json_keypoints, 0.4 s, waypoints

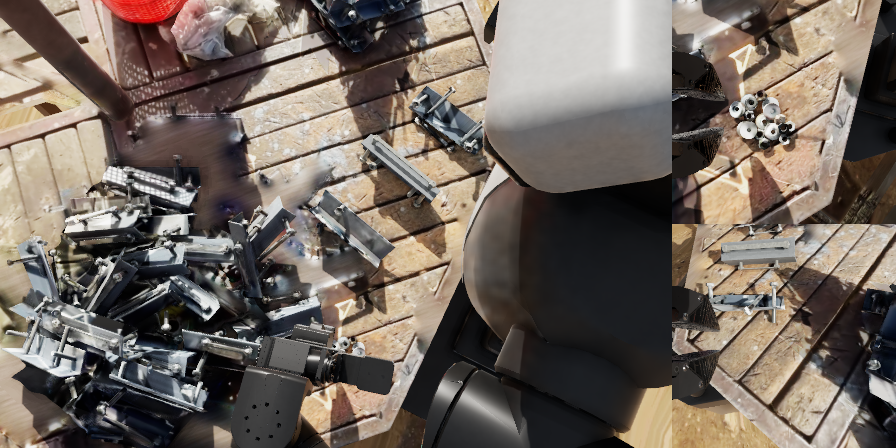R 157 -361 118, 4 50 -86, -18 -85 -50, 18. L 174 242 49, -14 -9 -99, -25 97 -6, 27. Camera 171 210 1165, 7 -15 -99, -90 -45 0
{"right": {"points": [152.3, -420.9, 221.8, 160.3, -344.8, 127.4, 153.5, -376.8, 108.6]}, "left": {"points": [190.6, 252.8, 167.8, 168.5, 264.5, 48.2, 180.3, 219.0, 50.8]}}

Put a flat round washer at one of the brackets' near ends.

{"right": {"points": [152.3, -420.7, 222.0, 160.4, -344.7, 127.5, 153.5, -376.9, 108.6]}, "left": {"points": [186.4, 227.5, 155.8, 167.8, 249.1, 37.0, 172.5, 203.7, 36.8]}}
